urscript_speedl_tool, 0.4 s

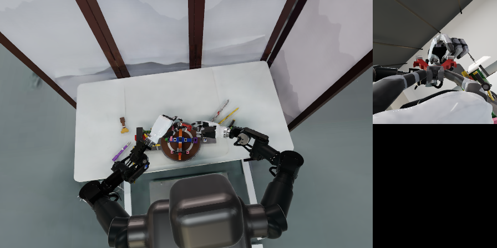R 14 1042 385, -87 -47 -13, -42 58 70, 22, tips -30 132 183, -35 170 191, -34 130 137, -57 133 135, -75 133 133. L -45 1034 396, 87 46 16, 25 -70 67, 29, tips 48 128 182, 54 172 190, 48 129 136, 70 130 131, 89 132 128. Camera 1244, -1 93 36, 100 2 0

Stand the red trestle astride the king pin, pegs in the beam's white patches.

speedl(in_tool([0.000, 0.000, 0.001, 0.00, 0.00, 0.00]), a=5) # right
rq_move(255) # right
set_thumb([0.000, 0.000, 0.000]) # right
set_index([0.000, 0.000, 0.000]) # right
set_middle([0.000, 0.000, 0.000]) # right
set_ring([0.000, 0.000, 0.000]) # right
set_little([0.000, 0.000, 0.000]) # right
speedl(in_tool([-0.026, 0.002, -0.045, 0.00, -0.01, 0.00]), a=5) # left
rq_move(164) # left
set_thumb([0.000, 0.000, 0.000]) # left
set_index([0.000, 0.000, 0.000]) # left
set_middle([0.000, 0.000, 0.000]) # left
set_ring([0.000, 0.000, 0.000]) # left
set_little([0.000, 0.000, 0.000]) # left
